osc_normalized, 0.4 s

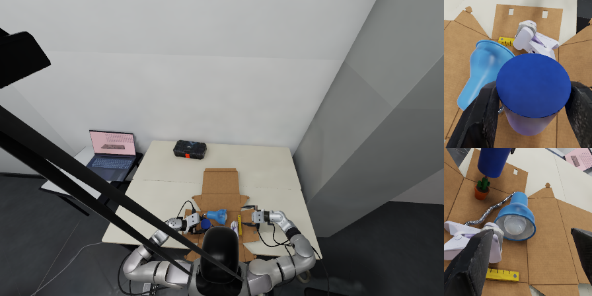R 273 -108 171, 14 92 -37, 89 5 45, 68. L 224 83 144, 22 -86 -46, -97 -23 -2, 50. Camera -79 -15 1034, 69 4 -72, 5 -100 0

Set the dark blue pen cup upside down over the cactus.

[0.000, 0.000, 0.000, 0.000, 0.002, 0.006, -0.65, -0.011, -0.002, -0.130, 0.000, 0.000, 0.000, 0.79]
